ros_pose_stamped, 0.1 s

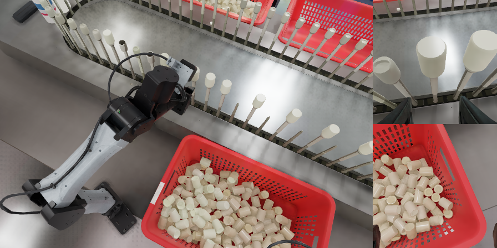R 274 -279 307, 50 1 -87, -1 -100 -2, 98. L 404 276 347, 81 19 -56, 22 -98 -2, 42. Camera 157 14 937, 27 27 -92, 72 -69 0
right_pose: {position: {x: 0.2735, y: -0.2793, z: 0.3074}, orientation: {x: -0.966, y: 0.009, z: -0.258, w: 0.009}}
right_gripper: {position: 0.0982}
left_pose: {position: {x: 0.4040, y: 0.2758, z: 0.3474}, orientation: {x: -0.879, y: -0.093, z: -0.465, w: 0.059}}
left_gripper: {position: 0.0423}

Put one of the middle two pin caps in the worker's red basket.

right_pose: {position: {x: 0.2736, y: -0.2793, z: 0.3075}, orientation: {x: -0.966, y: 0.009, z: -0.258, w: 0.009}}
left_pose: {position: {x: 0.4188, y: 0.2798, z: 0.3506}, orientation: {x: -0.876, y: -0.103, z: -0.468, w: 0.058}}
left_gripper: {position: 0.0428}
